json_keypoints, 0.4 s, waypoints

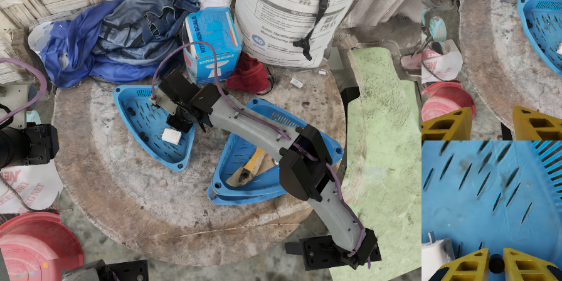R 416 94 29, 28 28 -92, 81 -58 7, 11. L 277 351 301, 43 0 -90, -2 -100 -1, 33. Camera 65 92 832, 32 -10 -94, -12 -99 7
{"right": {"points": [382.3, 60.8, 138.9, 403.2, 103.4, 27.6, 428.6, 85.2, 29.8]}, "left": {"points": [225.0, 351.0, 409.8, 275.8, 324.0, 301.2, 277.2, 377.2, 301.7]}}

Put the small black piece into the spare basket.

{"right": {"points": [383.4, 69.3, 143.3, 411.6, 114.3, 35.0, 431.6, 99.9, 37.1]}, "left": {"points": [224.8, 350.8, 409.7, 275.6, 323.6, 301.1, 276.9, 377.0, 301.5]}}
